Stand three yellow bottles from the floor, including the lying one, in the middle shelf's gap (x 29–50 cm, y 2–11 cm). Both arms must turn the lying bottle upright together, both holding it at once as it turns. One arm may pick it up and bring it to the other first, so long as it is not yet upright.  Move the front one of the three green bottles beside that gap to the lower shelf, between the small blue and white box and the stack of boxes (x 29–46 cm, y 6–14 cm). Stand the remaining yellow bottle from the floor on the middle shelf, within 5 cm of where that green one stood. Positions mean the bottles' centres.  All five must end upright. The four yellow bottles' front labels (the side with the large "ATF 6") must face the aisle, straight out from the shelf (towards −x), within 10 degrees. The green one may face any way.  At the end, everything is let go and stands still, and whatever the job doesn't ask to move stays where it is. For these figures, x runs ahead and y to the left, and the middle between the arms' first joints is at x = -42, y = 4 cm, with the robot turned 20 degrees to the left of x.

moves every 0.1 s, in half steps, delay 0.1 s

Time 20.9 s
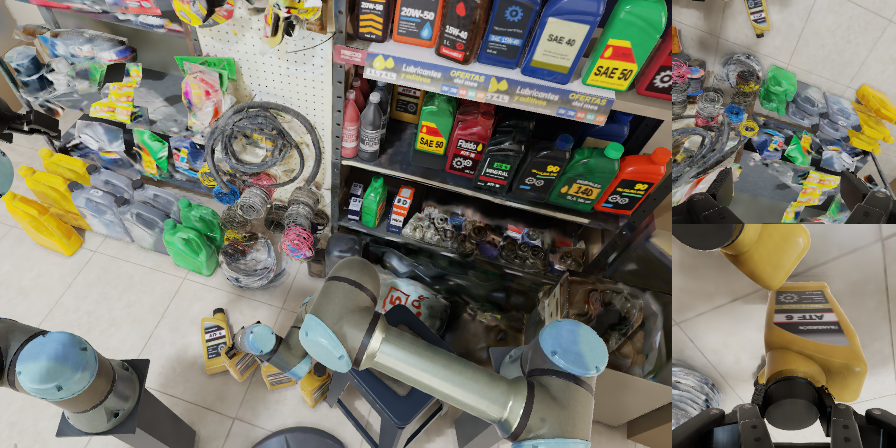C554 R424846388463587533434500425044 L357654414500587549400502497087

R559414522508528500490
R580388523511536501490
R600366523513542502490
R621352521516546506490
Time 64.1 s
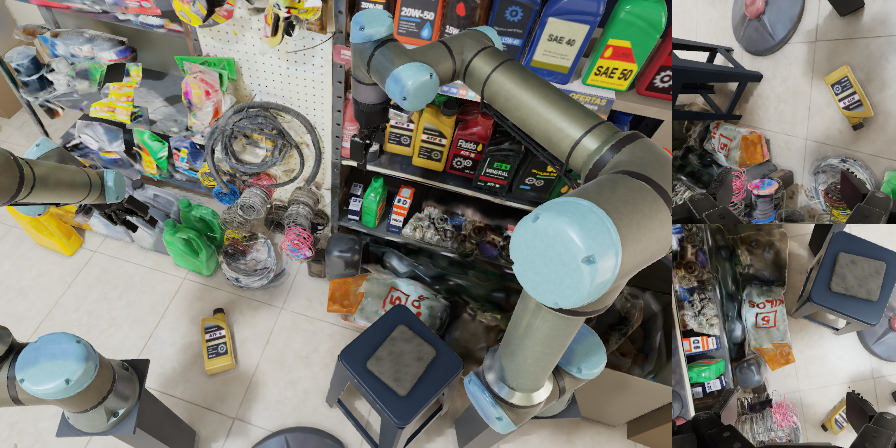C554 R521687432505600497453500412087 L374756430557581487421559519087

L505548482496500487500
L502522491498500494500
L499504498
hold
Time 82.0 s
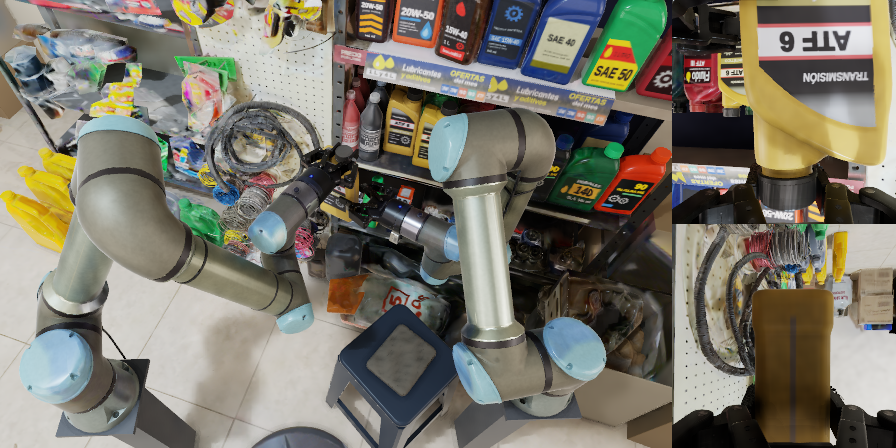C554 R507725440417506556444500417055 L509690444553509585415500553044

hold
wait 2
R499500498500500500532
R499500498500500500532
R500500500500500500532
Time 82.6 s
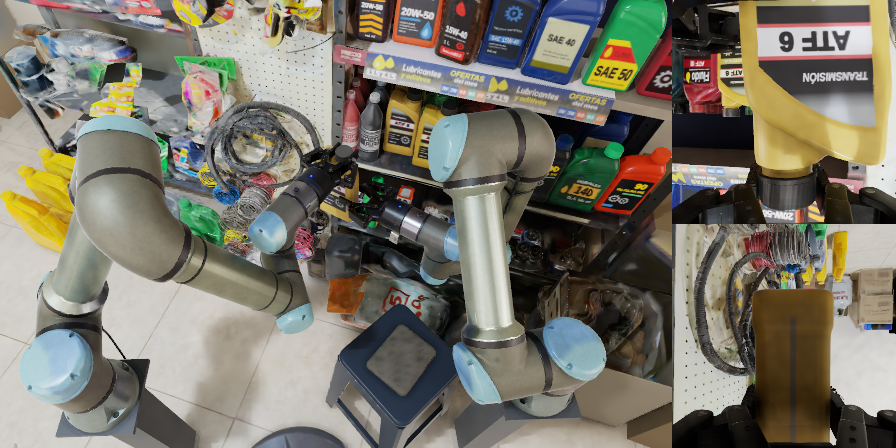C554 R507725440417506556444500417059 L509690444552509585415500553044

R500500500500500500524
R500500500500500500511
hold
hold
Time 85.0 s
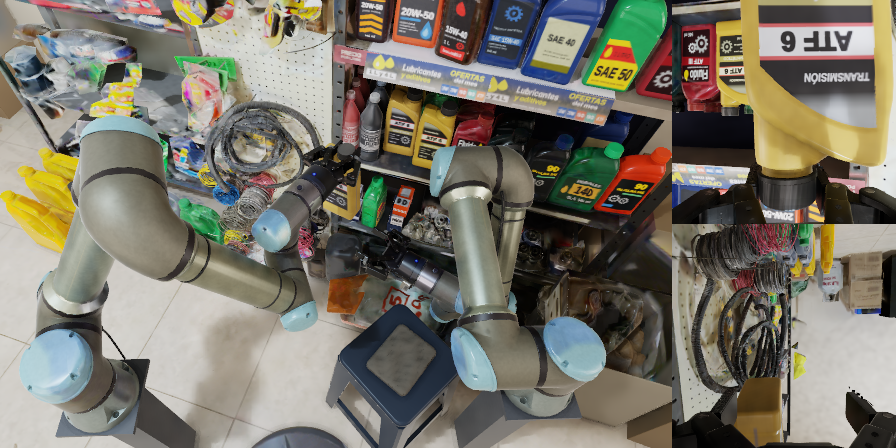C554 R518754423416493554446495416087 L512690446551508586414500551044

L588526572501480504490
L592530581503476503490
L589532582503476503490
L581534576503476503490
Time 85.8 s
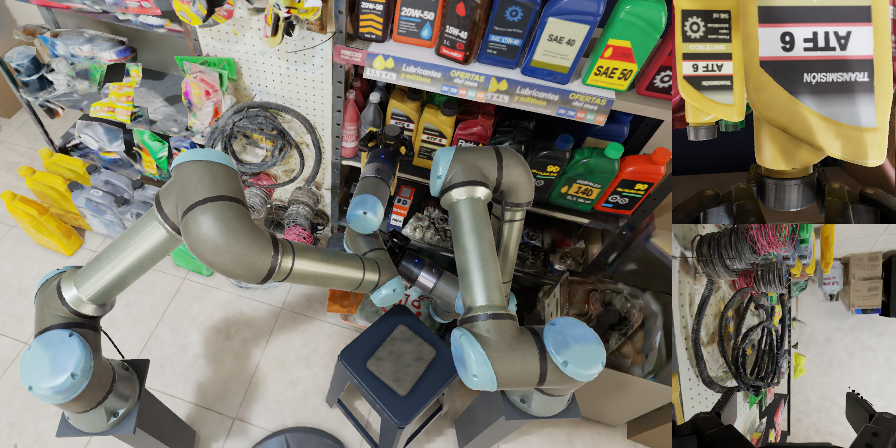C554 R518754423416493554446495416087 L540698471526507596404497527044

L508512512501494502490
L501508502
L502506499
L502506499
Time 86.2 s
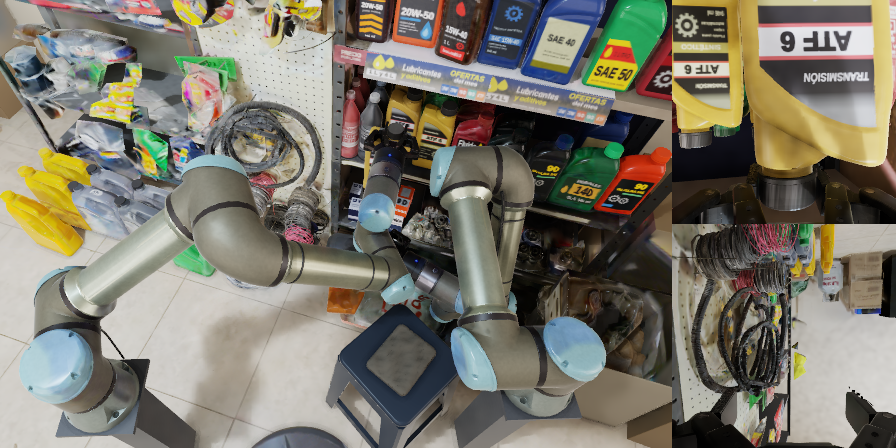C554 R518754423416493554446495416087 L541700474523507597403496523044

L502506499
L500506500
hold
hold
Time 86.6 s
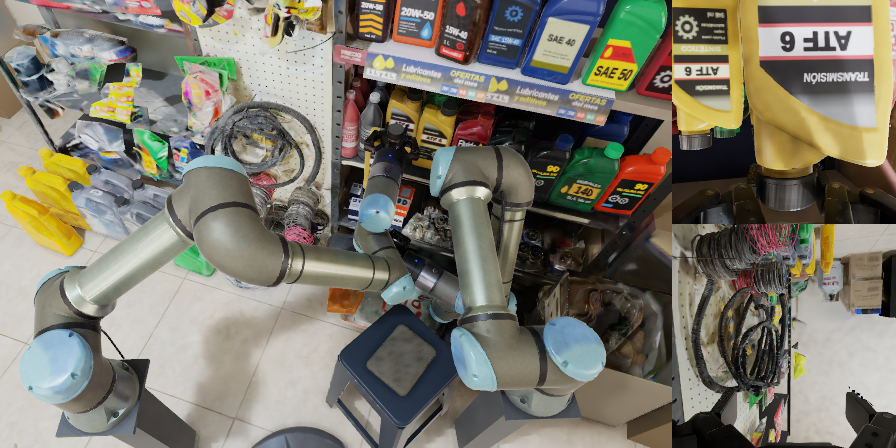C554 R518754423416493554446495416087 L541700474523507597403496523044

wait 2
L506502507
L520502527500502500490
L538504553
L550504579498504501490
L552506591498506501490
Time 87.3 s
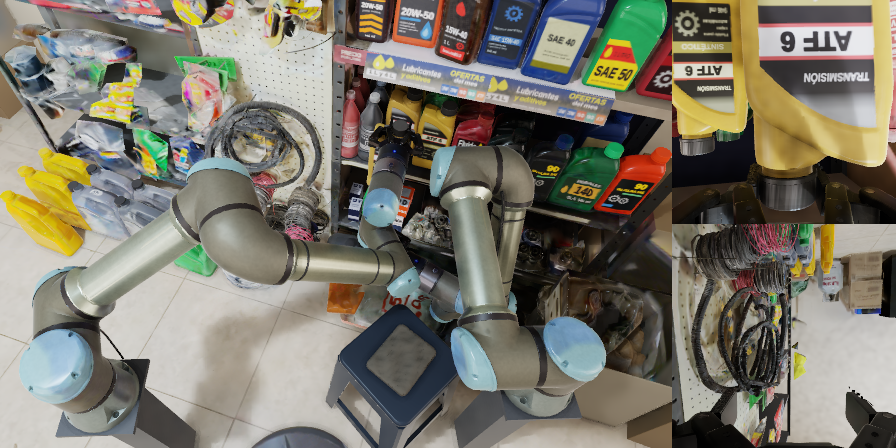C554 R518754423416493554446495416087 L546701480524507597403495524044

L546504595500506500490
L534504588
L525502572500504500490
L512500549
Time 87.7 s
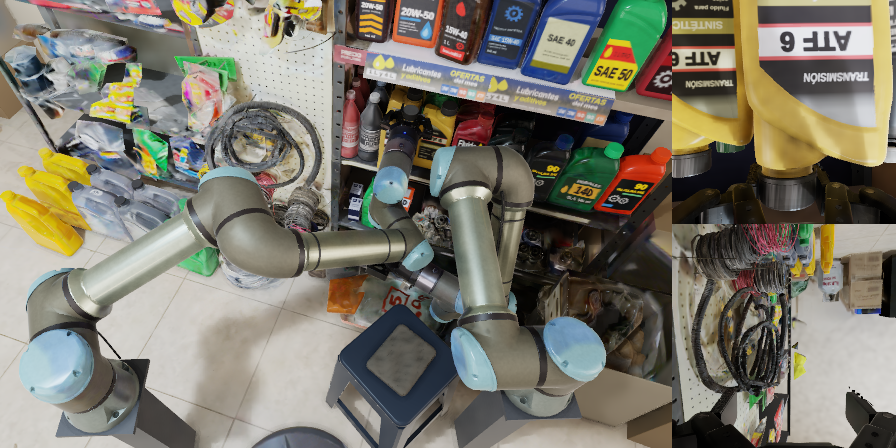C554 R518754423416493554446495416087 L554702496526507596404495527044

L505498524
L500498506
hold
hold
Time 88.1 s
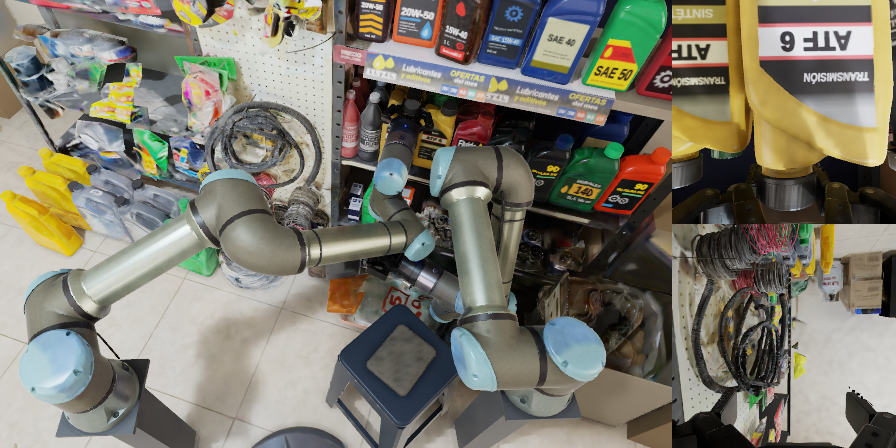C554 R518754423416493554446495416087 L555702500528508596404495528044

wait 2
L500502500
L500506500
L501508502
L501508502
L500506500
L500506500
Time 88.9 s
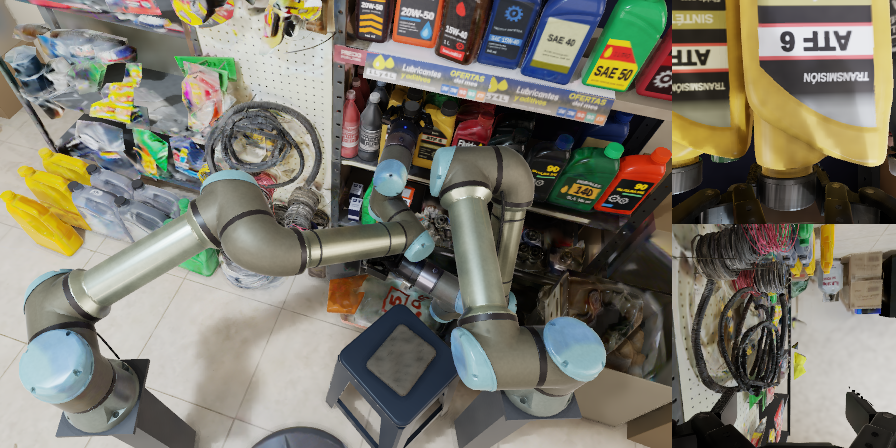C554 R518754423416493554446495416087 L555704500528508596404495528044

L500504500500500500522
L502502499500500500522
L500488500500500500522
L500478500500500500515
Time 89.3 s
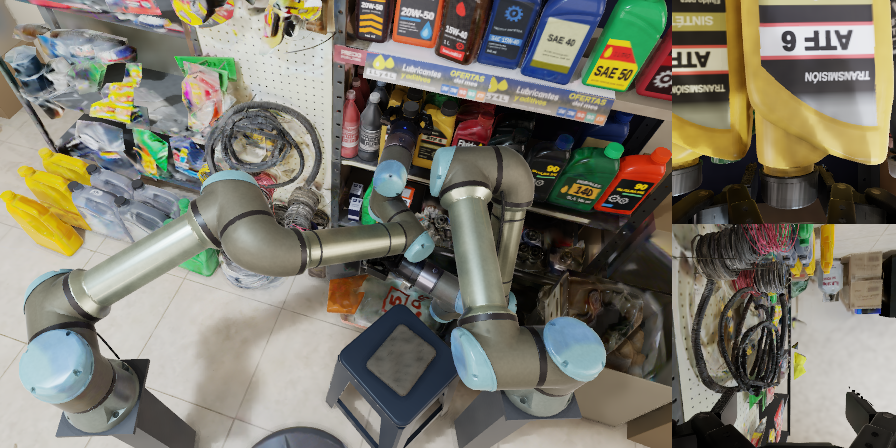C554 R518754423416493554446495416087 L555704500528508596404495528057

L500480500
L500490500
hold
hold
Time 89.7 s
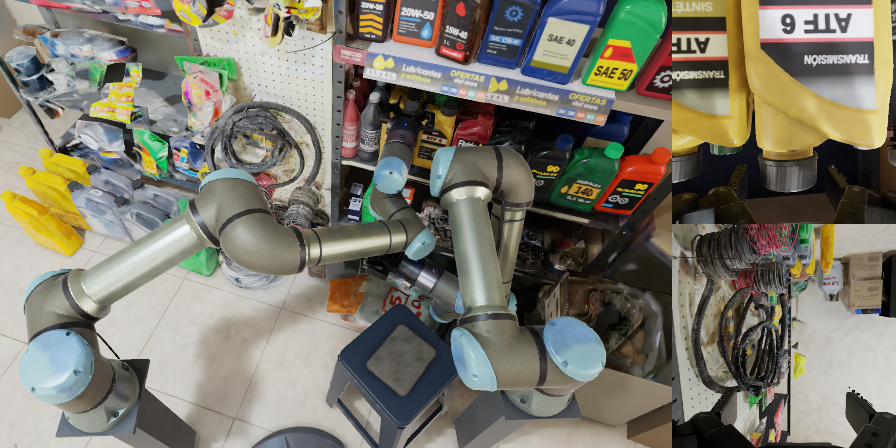C554 R518754423416493554446495416087 L555701500528507596404496528066

L495496489
L489494478
L487492470
L489492470
L487492470
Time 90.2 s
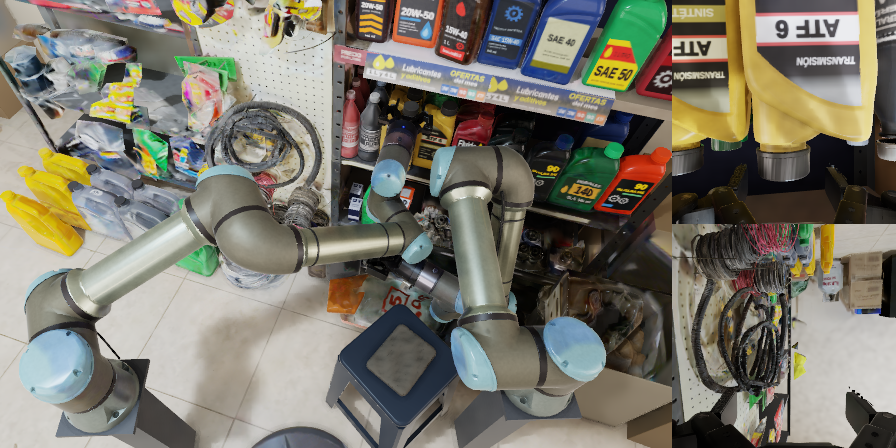C554 R518754423416493554446495416087 L553701497528508596404495528066

L487490468
L487490468
L490492474
L487494477
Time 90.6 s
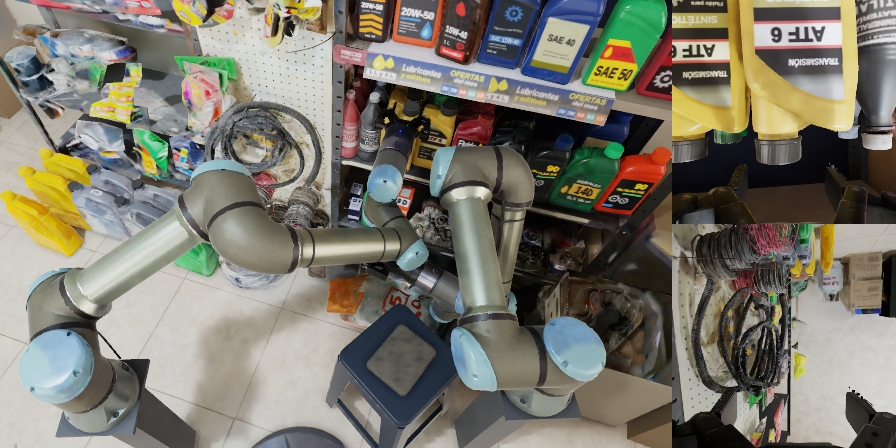C554 R518754423416493554446495416087 L550699492528508596404495528066

L484492475
L480492473
L481490472
L480492475
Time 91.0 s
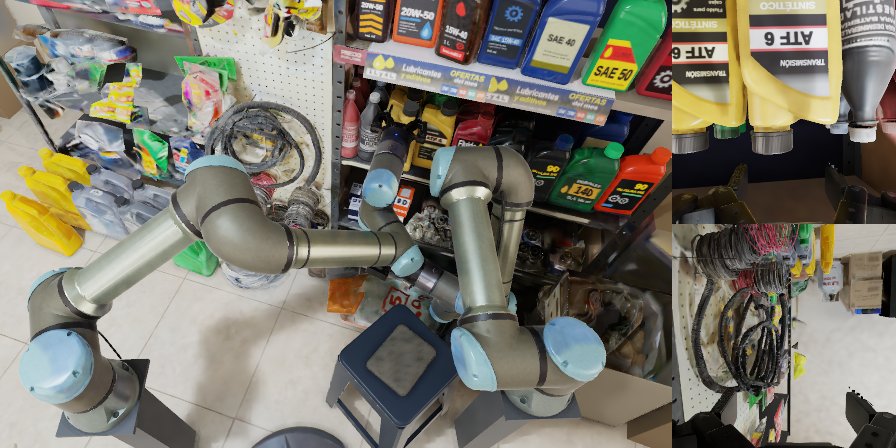C554 R518754423416493554446495416087 L547698488528508596404495528066

L482492474
L482492474
L485492477
L484492482
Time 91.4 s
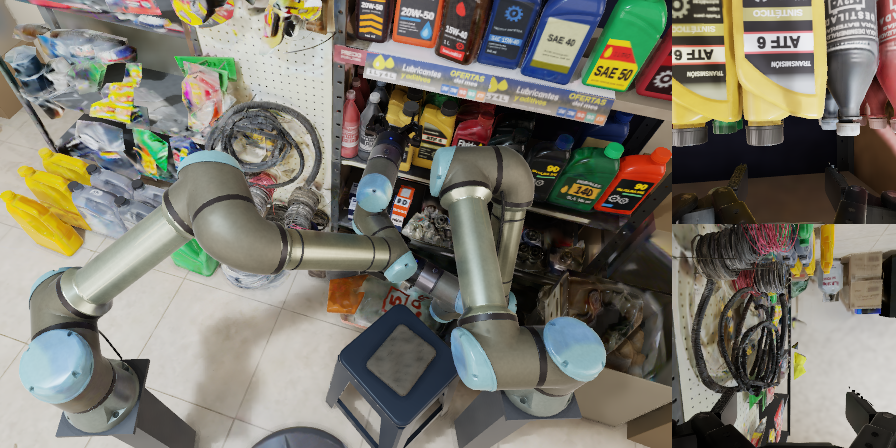C554 R518754423416493554446495416087 L544697483528508596404495528066

L485494484
L485494484
L487496485
L488496487
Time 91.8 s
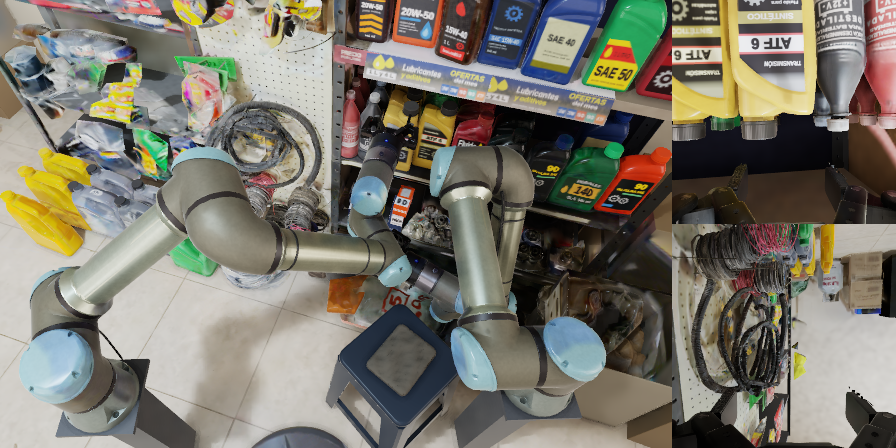C554 R518754423416493554446495416087 L541695480528508596404495528066

L490496488
L490496488
L491496490
L491496490
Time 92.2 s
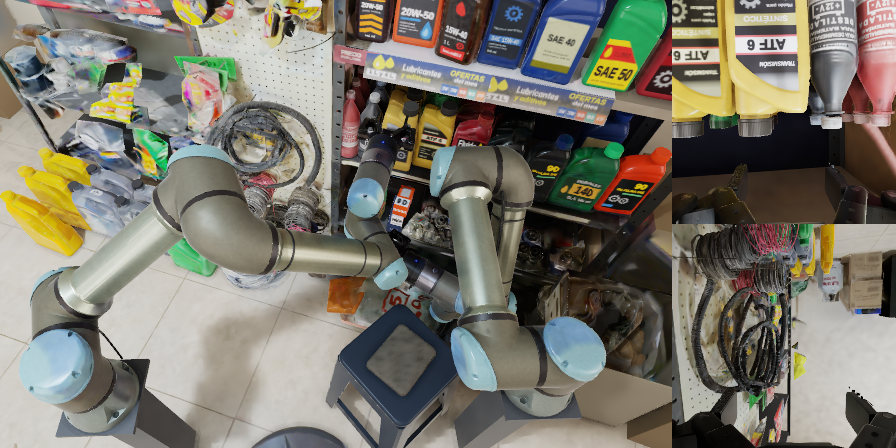C554 R518754423416493554446495416087 L539695479528508596404495528066

L493496492
L495498491
L496498493
L496498493
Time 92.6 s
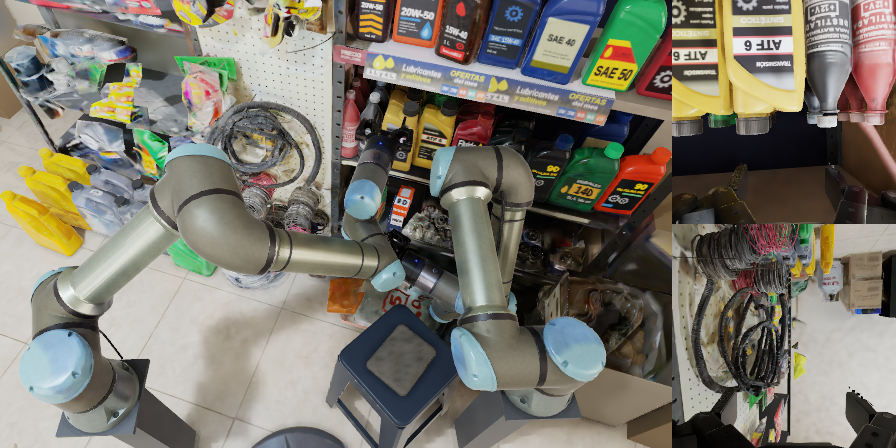C554 R518754423416493554446495416087 L537695477528508596404495528066

L494496495
L496498495
L496498495
L496498495
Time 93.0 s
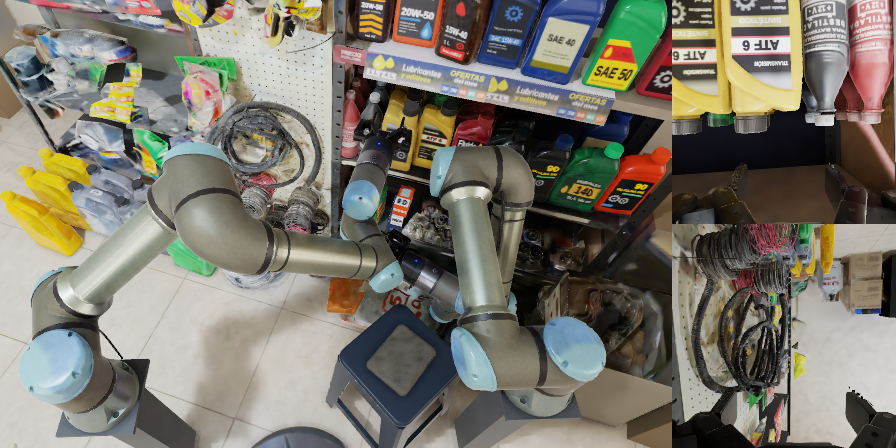C554 R518754423416493554446495416087 L536694477528508596404495528066

L496498495
L496498495
L496498495
L496498495
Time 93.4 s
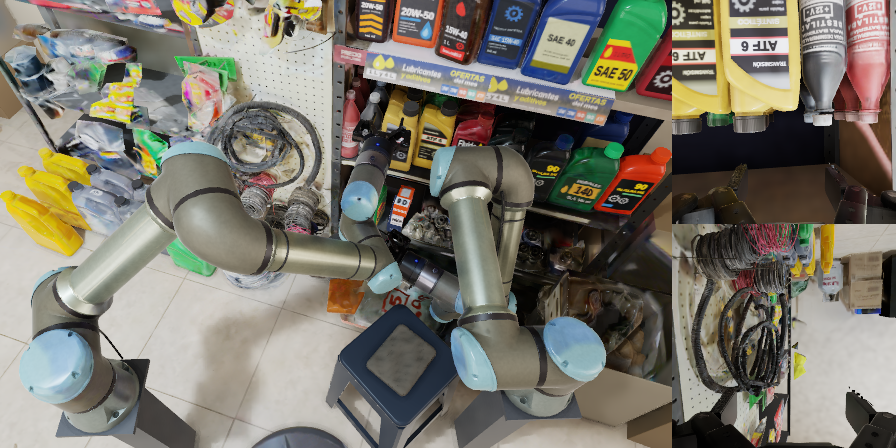C554 R518754423416493554446495416087 L536694476528508596404495528066

L498498494
L498498494
L496498495
L497498497
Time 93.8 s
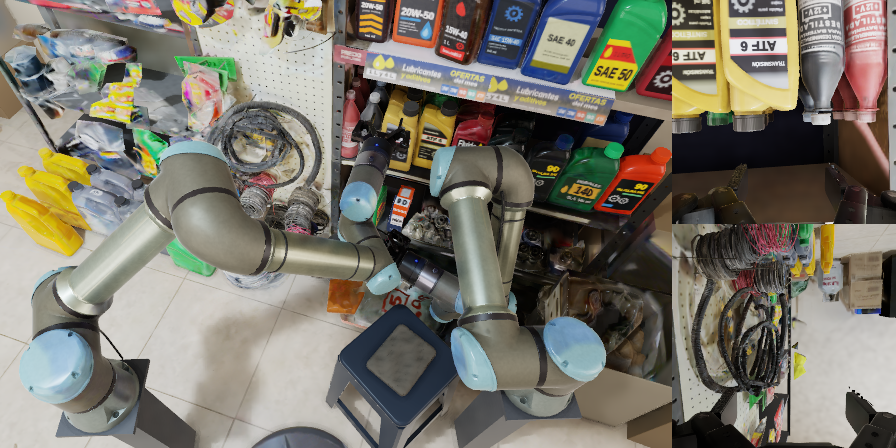C554 R518754423416493554446495416087 L535694475528508596404495528066

hold
hold
hold
hold
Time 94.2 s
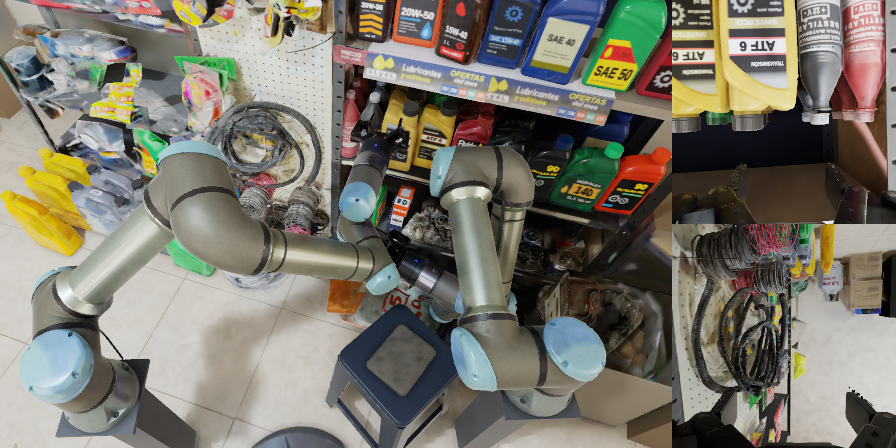C554 R518754423416493554446495416087 L535694475528508596404495528066

hold
hold
hold
hold
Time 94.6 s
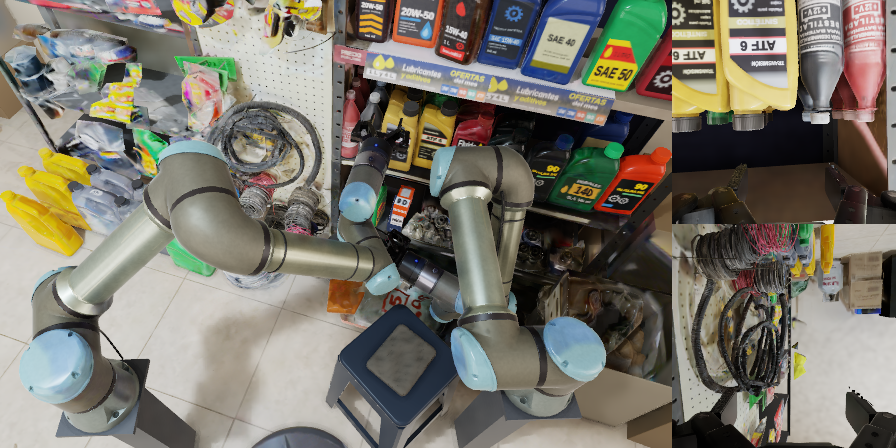C554 R518754423416493554446495416087 L535693475528508596404495528066

hold
hold
hold
hold
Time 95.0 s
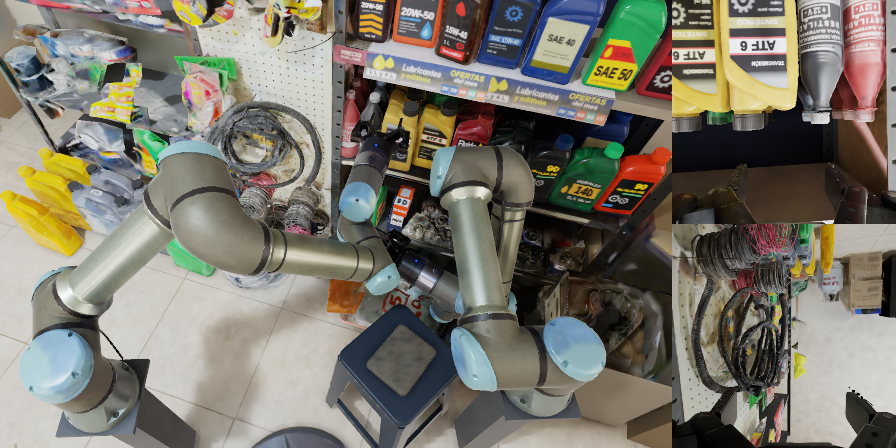C554 R518754423416493554446495416087 L535693475528508596404495528066

hold
hold
hold
hold
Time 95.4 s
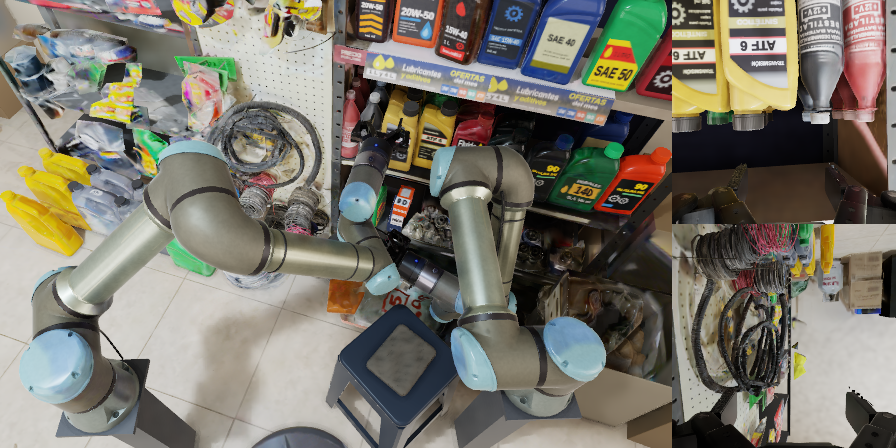C554 R518754423416493554446495416087 L535693475528508596404495528066

done
